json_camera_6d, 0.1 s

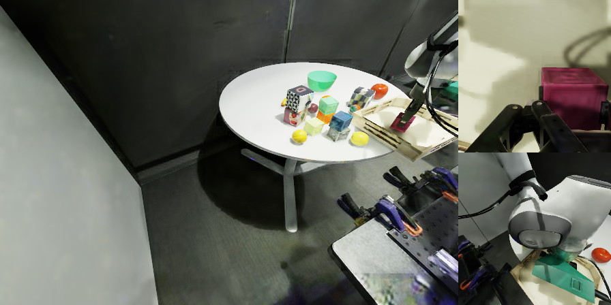R 728 -127 761, 8 70 71, -73 52 -43, 49. Camera 551, -8 -70 -71
{"arm": {"position": [0.728, -0.127, 0.761], "rotation": [0.674, 0.487, -0.555, -0.735, 0.521, -0.435], "gripper": 0.049}}

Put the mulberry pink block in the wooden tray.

{"arm": {"position": [0.728, -0.128, 0.761], "rotation": [0.674, 0.488, -0.554, -0.734, 0.523, -0.433], "gripper": 0.088}}
